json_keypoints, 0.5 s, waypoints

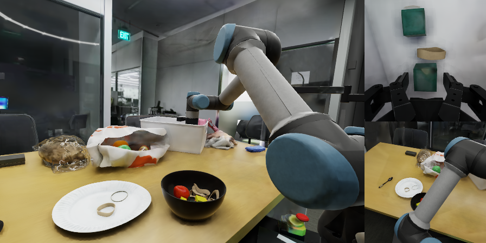R 689 -349 35, 0 1 -100, 28 -96 -1, 57. Camera 89 485 281, 62 -77 -11, -77 -63 6
{"arm": {"points": [689.1, -349.6, 155.3, 678.6, -312.0, 35.6, 699.7, -385.7, 35.1]}}

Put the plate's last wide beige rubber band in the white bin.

{"arm": {"points": [688.2, -346.6, 280.9, 677.7, -309.1, 161.1, 698.9, -382.9, 160.8]}}
